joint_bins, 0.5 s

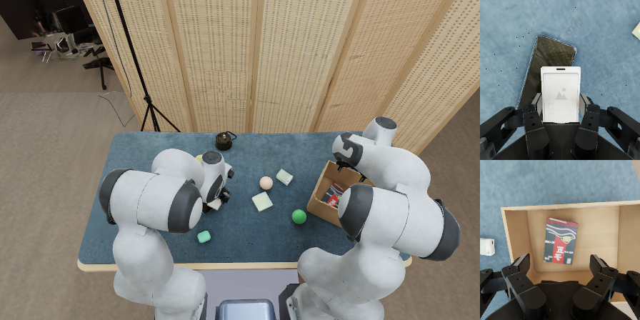R joints -45 -1 23 -135 0 134 -36, 462 -434 201, -1 1 -100, -52 -85 0, 85. L joints -9 7 -7 -152 2 159 -36, 405 131 69, 0 0 -100, -46 -89 0, 52. Camera -136 39 1189, 56 -1 -83, 1 -100 2

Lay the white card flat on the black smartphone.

128 128 128 128 128 128 128 254 130 139 131 133 130 134 132 35
